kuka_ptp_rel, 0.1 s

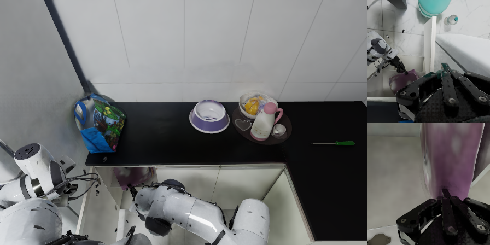R joints 56 93 -9 -72 -151 117 89, 546 267 65, 87 46 -19, -16 -9 -98, 0. L joints 16 -32 19 -157 16 129 22, 301 438 536, 2 8 -100, 3 100 8, 0. Camera -137 21 1389, 66 -12 -74, -18 -98 0

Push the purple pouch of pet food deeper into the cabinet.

R: PTP_REL {A1 0.11, A2 0.26, A3 -0.47, A4 0.61, A5 0.19, A6 0.62, A7 0.15}
R: GRIP(0.5)
L: PTP_REL {A1 0.44, A2 1.17, A3 0.13, A4 -0.61, A5 0.56, A6 2.04, A7 -0.91}
